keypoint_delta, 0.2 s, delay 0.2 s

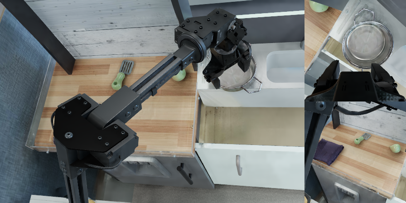R -12 598 336, -1 100 -2, 87 1 49, 56. Camera 686, -24 87 43, 96 27 0

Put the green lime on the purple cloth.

R454495472511500480490499521
